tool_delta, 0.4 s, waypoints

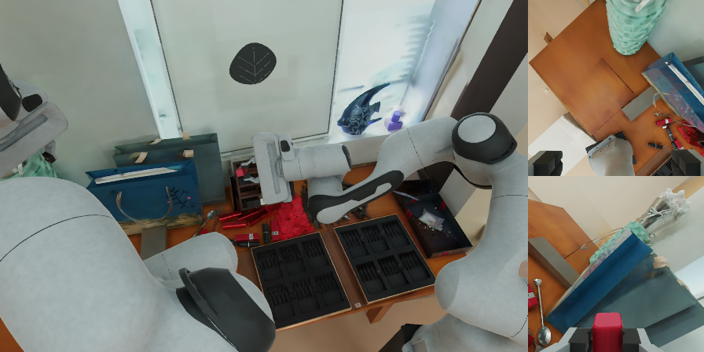R -50 739 644, -97 25 4, -18 -77 61, 20. L -414 458 395, 0 100 0, 48 0 88, 78. Camera 965, 0 76 65, 100 0 0

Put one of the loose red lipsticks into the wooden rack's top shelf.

R482501501499500500496 L500500500500500500500
